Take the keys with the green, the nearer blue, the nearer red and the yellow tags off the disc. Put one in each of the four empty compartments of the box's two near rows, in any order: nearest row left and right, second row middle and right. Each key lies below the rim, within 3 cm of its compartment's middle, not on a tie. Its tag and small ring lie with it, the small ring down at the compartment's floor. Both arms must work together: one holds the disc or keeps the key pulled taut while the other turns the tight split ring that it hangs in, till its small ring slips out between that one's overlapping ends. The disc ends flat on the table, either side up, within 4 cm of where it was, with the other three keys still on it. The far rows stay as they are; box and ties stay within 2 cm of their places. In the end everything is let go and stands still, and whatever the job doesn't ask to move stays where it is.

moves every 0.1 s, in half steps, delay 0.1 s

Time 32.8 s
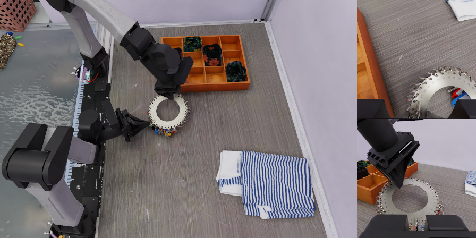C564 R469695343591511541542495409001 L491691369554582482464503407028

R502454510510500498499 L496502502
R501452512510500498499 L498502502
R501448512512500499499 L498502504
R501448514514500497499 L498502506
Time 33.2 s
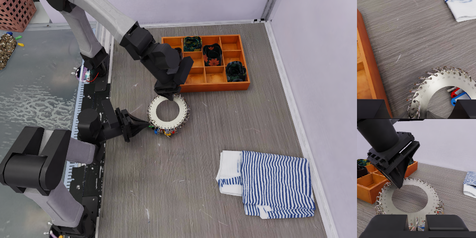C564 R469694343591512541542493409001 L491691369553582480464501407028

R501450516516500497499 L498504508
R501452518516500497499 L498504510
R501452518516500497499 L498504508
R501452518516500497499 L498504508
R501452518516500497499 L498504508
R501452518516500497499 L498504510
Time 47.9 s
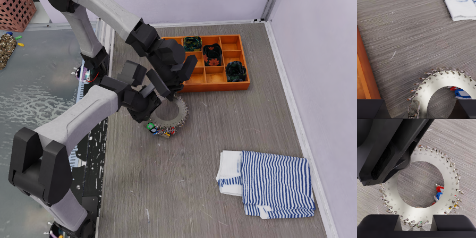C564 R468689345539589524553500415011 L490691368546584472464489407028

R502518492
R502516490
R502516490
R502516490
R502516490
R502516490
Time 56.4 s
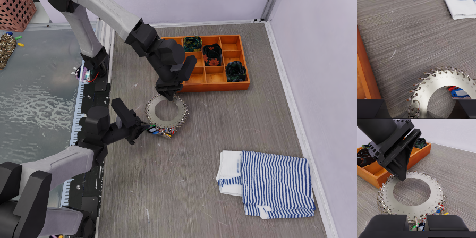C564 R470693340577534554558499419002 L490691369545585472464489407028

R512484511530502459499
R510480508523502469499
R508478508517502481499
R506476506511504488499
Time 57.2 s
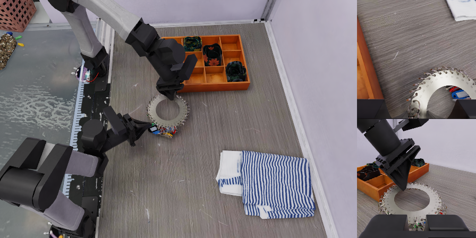C564 R471692341581512557557498418002 L491691369547584473465490407028

R502496506 L494502496
R500496506 L494502496
R500496506 L494502496
R500496506 L494502496
R500498506 L494502498
R502498506 L494502498
R502498506 L496502498
R500496506 L496502498
R500496506 L494502498
R500498506 L494502498
R502496506 L496502498
R500496506 L496502498
R500498506 L496502498
R500496506 L496502498
R500498506 L496502498
R500496506 L496502498
R502496506 L496502498
R502496506 L496502498
R500496506 L496504498502500502490
R498494504 L496504498
R498492504 L496506500504500502490
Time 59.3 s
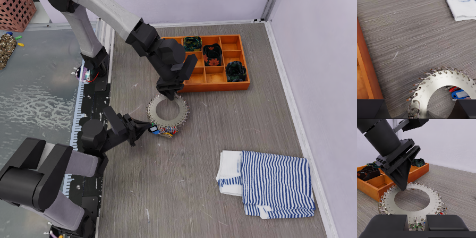C564 R471692341581512557557498418002 L491692369546584473465490407028

R498490502 L498508502506500500490
R498488502 L498508502508500500490
R498488504 L498508502510500498490
R500486504 L500510504510500498490
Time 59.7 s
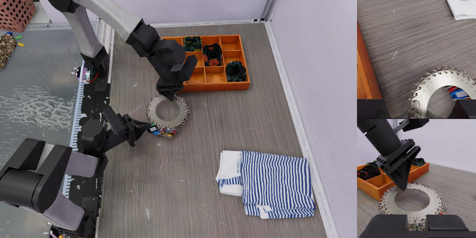C564 R471692341581513557558497418002 L491692369546585473465489407028

R502482506506502496499 L500510506512500497490
R502480506506502496499 L502510506512498497490
R504478506506502496499 L502510508514498497490
R504476506508502496499 L502512508514498497490
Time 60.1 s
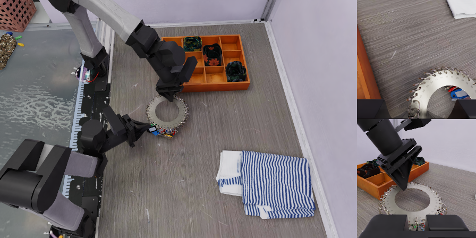C564 R470692340581514557558496418001 L490692368546585473464490407028

R504474508508502496499 L502514510516498497490
R502474510510500496499 L501514512516498497490
R501474512510500496499 L501514514514498497490
R501472512512500497499 L501512514514498497490
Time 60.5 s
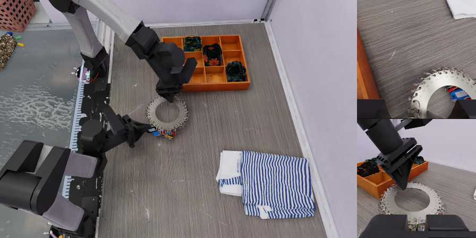C564 R470693340582515556557495418001 L490693368546585474464491407028

R501472514512500497499 L501512514514498499490
R501472514512500497499 L501512514514498499490
R501472512512500497499 L501512514514498499490
R503472512512500497499 L501512514514498499490
R503472514512500497499 L501512514514498499490
R501472514512500497499 L499512514512500499490
R499472516512500497499 L499510516512498499490
R501472516512500497499 L499510516510498498490
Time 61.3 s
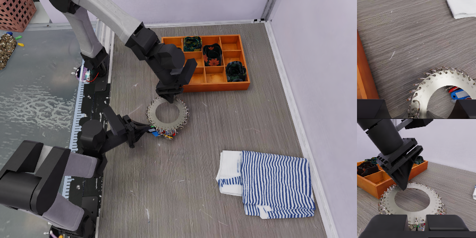C564 R470693339582515556557495418001 L491693367547585475464492407028

R501472516512500497499 L499510516510498500490
R501472516512500497499 L497510516510500500490
R501472516512500497499 L497510516510500500490
R501472516512500497499 L497510516510498500490
R501470516512500497499 L497510516510498500490
R501472516512500497499 L497510516508498500490
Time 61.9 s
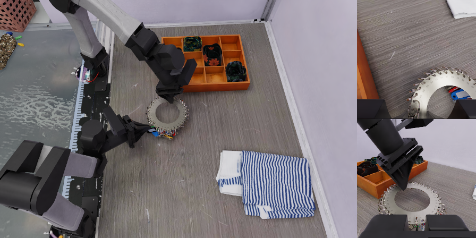C564 R470693339582515555557495418001 L491693367547585475464493407028

R503472516512500497499 L499510516508498500490
R503472516512500497499 L499510518508498500490
R503472516512500497499 L499510518508498500490
R503472516512500497499 L499510516508498500490
R503472516512500497499 L499510518508498500490
R503472516512500499499 L499510516508498500490
R503474514512500499499 L499510516508498500490
R501474514512500499499 L499510516508498500490
R501476514512498499499 L497510516508500500490
R501476514512498499499 L497510516508498500490
R503472514512498499499 L497510516508500500490
R503470514512498499499 L497510516508500500490
R503468514512498499499 L497512516508500500490
R501468516510498498499 L497512516508500500490
R501466516510498498499 L497512516508500500490
R501464516510498498499 L497514516508500500490
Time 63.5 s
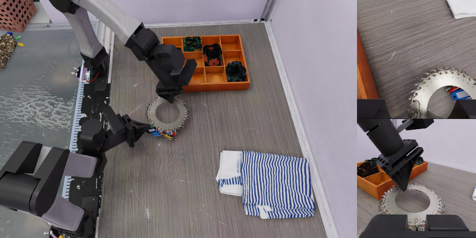C564 R470692339582515555557494418001 L491693367547585475464493407027

R503462514512498499499 L497514516508500500490
R501462516512498499499 L497514516508500500490
R501468514512498499499 L497514516508500500490
R501470514512498499499 L497514516508500500490
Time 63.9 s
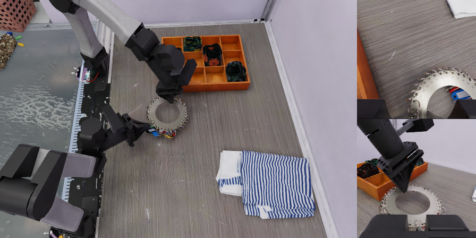C564 R470691340582515556557494418001 L491693367547585476464493407027

R501470514512498499499 L497512516508498500490
R501472514512498499499 L497510514508500500490
R501472514512498499499 L499508514508500500490
R501472512512500499499 L499506514508500500490
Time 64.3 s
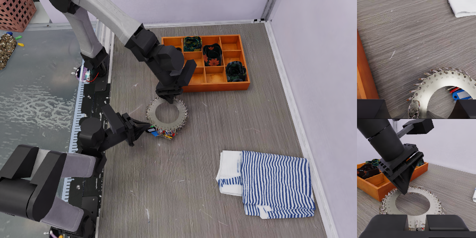C564 R470690340582515556557495418001 L490694367547585476464493407027

R501472512512500499499 L499506514508498500490
R503474512510500498499 L499504514506498500490
R504474510510500498499 L499504514506498500490
R504474510510500498499 L499504514506498500490
R504474510510500498499 L499504512506500500490
R504474510510500498499 L499504512506498500490
R502474510510500498499 L499504512506500500490
R502476510510500498499 L499504512506498500490
R502478510510500498499 L499504512
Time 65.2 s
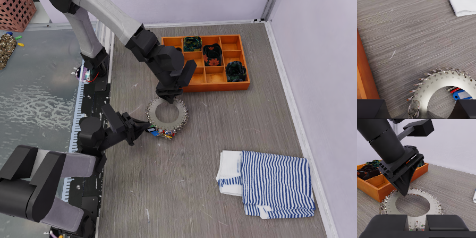C564 R470690340582514556557495418001 L490694368547585476464494407027

R502480508510500498499 L497504512
R502482508510500498499 L498504510
R502482508508500498499 L500502510
R502482506508500498499 L500502510
R502482506508500498499 L500502510
R504482506508500498499 L500502510
R502482506508500498499 L500502510
R502482506508500498499 L500502510
R502482506508500498499 L500502508
R502482506508500498499 L500502508
R500482510508500498499 L500502508
R497482512508500498499 L500500508
R497482514508500498499 L500500508
R497484514508502498499 L500500506
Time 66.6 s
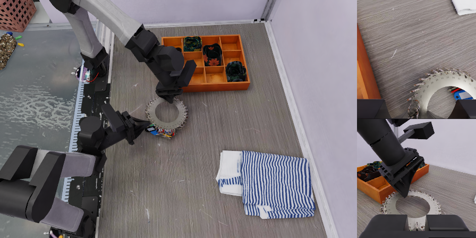C564 R470689341581514556557496418001 L490695368547585477464495407027

R495486514508502498499 L500500504
R495488514506502498499
R495492512
R498496508
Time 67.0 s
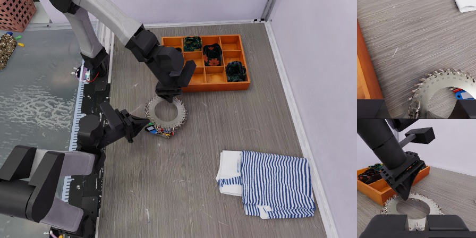C564 R470687343582512557557497418001 L490695369546586479464496407027

R500500506 L504496498
R500500504 L504496498
L504496496
L504496496
L504496496
L504496496
L504496496
L504496496
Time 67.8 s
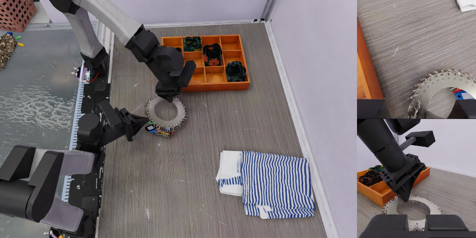C564 R470687343582511556557497418001 L490695369546586479464497407027

L504496496
L504496496
L502496494
L502496494
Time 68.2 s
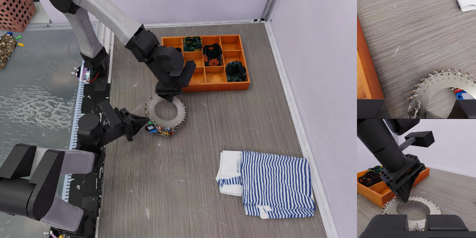C564 R470687343582511556556497417001 L490695370546586480464497407027

L502496494
L504496496
L504496496
L502496494
L502496494
L502496494
L502496496
L502496494
L502496494
L502496496
L504496496
L504490498498500496490
L504484498500500492490
L504478500500498490490
L506472504503498486490
L506466504503498484490
L506462504503498484490
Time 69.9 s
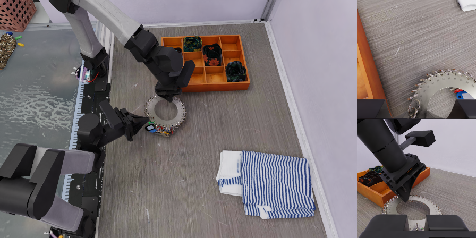C564 R470687344582511556557498418001 L490695370548586481465500407027

L504460504503498482490
R500504496 L504460502501498482490
R500506496 L500460502501498482490
R502506494 L500460498501498484490
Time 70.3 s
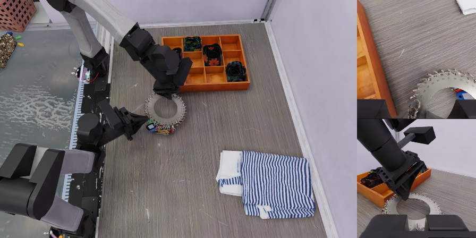C564 R469686344581510557558499418001 L489692371553584485465505406027

R502508492 L498460496499498484490
R504510492 L496460494499498484490
R504510492 L496464492497498488490
R504512490 L498470490492500490490
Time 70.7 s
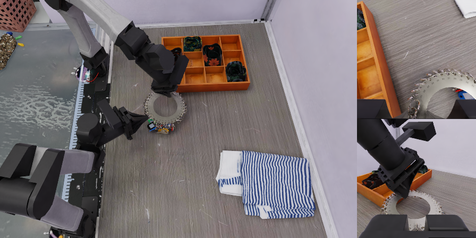C564 R469685345581509558558499419001 L489689372558581489467511406027

R504512490494504502499 L499476488490500494490
R504512490494502502499 L499478488490500496490
R505514488494504502499 L499478488490500496490
R505514488494504502499 L499478488490500496490
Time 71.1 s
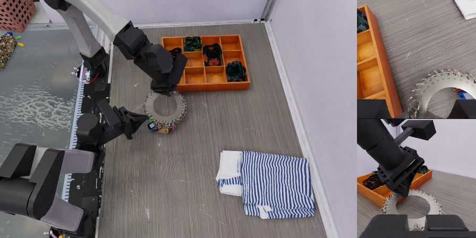C564 R469685345581509558558500419001 L489689372559580490467512406027

R505514488494502502499 L499478488490500496490
R505514488494504502499 L499478488490500496490
R505514488494504502499 L499478488490500496490
R505514488494502502499 L499480488490502496490
R505516488492504502499 L501484486490502498490
R505520486490502502499 L501488484490502500490
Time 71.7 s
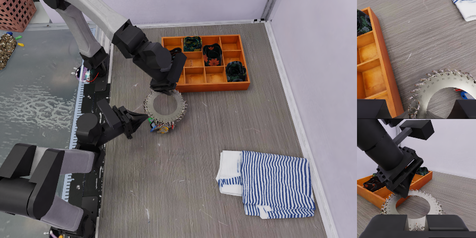C564 R469684345581507558558501419001 L489687373560579491468513406027

R503522486490502504499 L501492484490502500490
R505524486490504504499 L501492484490502500490
R503524486490502504499 L501492484490502500490
R503524486490502504499 L501492484490502500490
R503522486490502504499 L501492482490502500490
R501524486490502504499 L501492484490502500490
R503522486490502504499 L501492484492502500490
R503522486490502502499 L501492486492502500490
R503522486490502504499 L501492486492502500490
R501522486490502504499 L501492486492502500490
R503524486488502503499 L501492486492502500490
R503524486488502503499 L501492486492502500490
R503524486490502504499 L501492486492502500490
R501524486490502504514 L501492486492502500490
R501524486488502503511 L501492486492502500490
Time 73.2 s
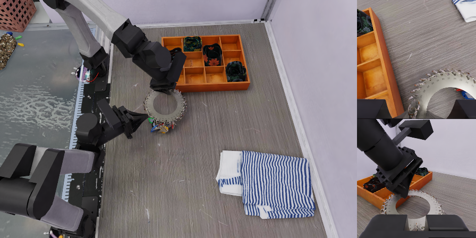C564 R469684345581507558558501419001 L489687373561579490469513406027

R503524486488502503510 L501494486492502500490
R503530484486502503495 L504494494
R501536480484502503500 L508494500
R501540480482502503500 L510494504
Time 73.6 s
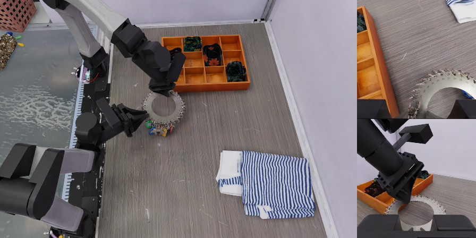C564 R469682346581504558558504419011 L488687370559580486467508406027

R501542478480502505500 L510494506504498494490
R493544472478502505500 L510494506504498494490
R488544467478502505500 L510494506504498494490
R482546461478502505500 L510474506504496494490
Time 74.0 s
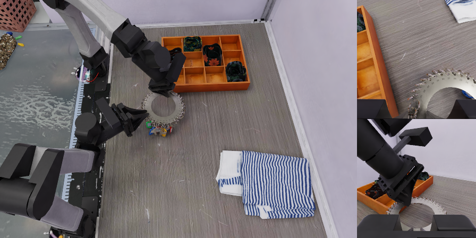C564 R469680347581503558558505419011 L487687370559580485467507406027

R478552455476504505500 L510454508504494494490
R486568451474504505500 L499442512504484494490
R496576450474504503500 L493436514502472494490
R506580454474502501500 L485444519504462494490
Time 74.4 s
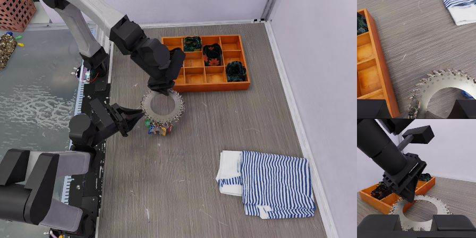C564 R466679346580502559559507420011 L487682370559579486469507405027

R512584461476500501500 L479456527506458498490
R514586467474498501500 L476462533508454498490
R518590467472498501500 L478456533506452496490
R512584467468500501500 L491458526502462494490
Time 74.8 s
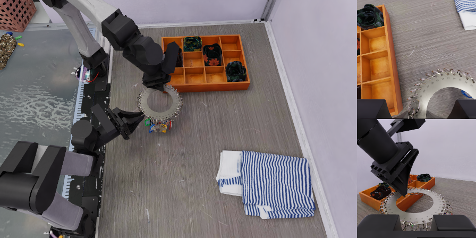C564 R467682345580498560560510420011 L482677371559580498484509402027

R511582469468500503500 L493458522500464492490
R511582469466500502500 L495460520500466492490
R513586469464502504500 L495460518502468490490
R511586469464502504500 L499466514502476492490
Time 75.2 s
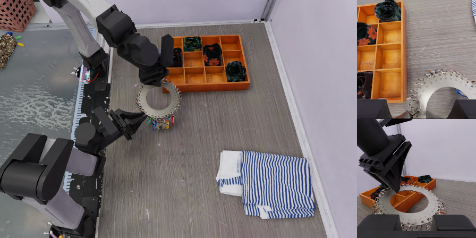C564 R468682346579496561561511421011 L479674373559581507498510400026

R509578470466502504500 L497476516504480494484
R509568474470502503500 L491490526510480500500
R509566476470502505500 L487496531516480503500
R511568476470502505500 L487494531516480503500
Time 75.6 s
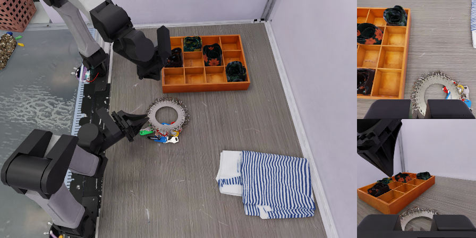C564 R469686345580498561560508421011 L479667371562578508509503400000

R513564479472502505500 L489494531518480503500
R511564478472502505500 L493502532518484503500
R507562478472502505500 L497508530518488503500
R505558476474502505500 L499514528520492505500
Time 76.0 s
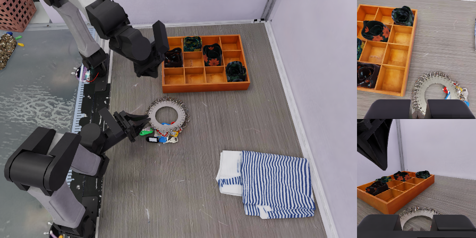C564 R470687345580499560560507421011 L477665372561578512516502401000

R505558476474502505500 L501514526520496505500
R505558476472502505500 L501512524520498503500
R505560476472502505500 L503512522518498503500
R505558476472502505500 L503512522518498503500
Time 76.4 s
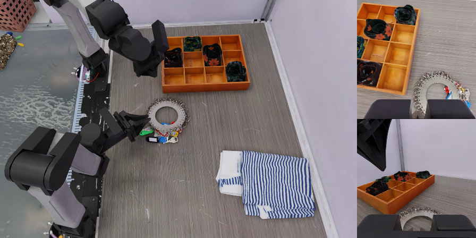C564 R470687346580498560560507421011 L477665373561578513518502402000

R505560476472502505500 L503512522518498503500
R505560476472502505500 L503512522518498503500
R505560476472502505500 L503512522518498503500
R505560474472502505500 L503512520518498503500
R505560474472502505500 L503510514514500503500
R503556476474502505500 L502504510508500502500
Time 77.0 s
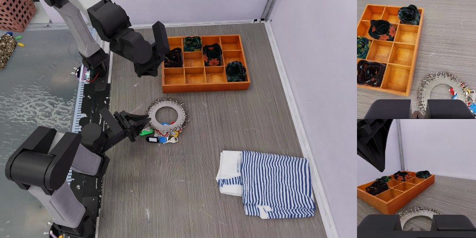C564 R471688346580499560560507421011 L477666374560578518519508402000

R501554478474502505500 L502500506
R501554476474502505500 L502498504
R501554478474502505500
R501554476474502505500
